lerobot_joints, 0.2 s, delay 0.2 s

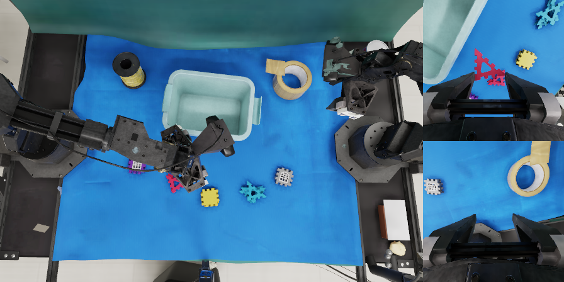R joints -34 -36 44 5 71 -25, 104 -294 190, 5 21 -98, 98 -18 1, 60. L joints -12 9 10 10 62 -43, -58 55 144, 12 -18 -98, -89 -45 -2, 52. Camera -158 20 819, 21 -2 -98, 1 -100 2
{"right_j1.pos": -34.0, "right_j2.pos": -36.4, "right_j3.pos": 43.9, "right_j4.pos": 5.0, "right_j5.pos": 71.2, "right_j6.pos": -24.9, "right_grip.pos": 99, "left_j1.pos": -12.0, "left_j2.pos": 8.9, "left_j3.pos": 10.2, "left_j4.pos": 10.0, "left_j5.pos": 62.2, "left_j6.pos": -42.9, "left_grip.pos": 86}

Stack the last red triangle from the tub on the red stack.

{"right_j1.pos": -34.0, "right_j2.pos": -36.4, "right_j3.pos": 43.9, "right_j4.pos": 5.0, "right_j5.pos": 71.2, "right_j6.pos": -24.9, "right_grip.pos": 100, "left_j1.pos": -26.5, "left_j2.pos": 16.1, "left_j3.pos": 13.4, "left_j4.pos": 25.8, "left_j5.pos": 64.7, "left_j6.pos": -98.5, "left_grip.pos": 74}
